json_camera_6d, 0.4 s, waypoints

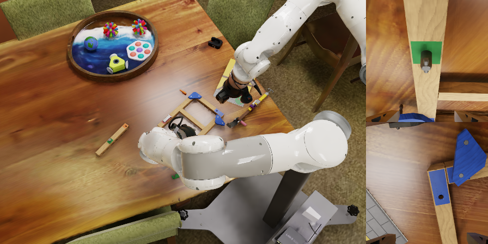R 171 -90 1313, -15 36 92, -80 50 -32, 45. L 57 42 1307, 48 -9 87, -74 -58 35, 35. Camera 1204, 0 -51 -86
{"right": {"position": [0.171, -0.090, 1.313], "rotation": [0.575, 0.790, -0.212, -0.804, 0.499, -0.323], "gripper": 0.045}, "left": {"position": [0.057, 0.042, 1.307], "rotation": [-0.474, 0.812, 0.339, -0.739, -0.577, 0.348], "gripper": 0.035}}

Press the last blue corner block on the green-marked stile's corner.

{"right": {"position": [0.154, -0.031, 1.315], "rotation": [0.520, 0.834, -0.184, -0.841, 0.462, -0.282], "gripper": 0.046}, "left": {"position": [0.057, 0.042, 1.307], "rotation": [-0.475, 0.812, 0.339, -0.739, -0.577, 0.347], "gripper": 0.034}}
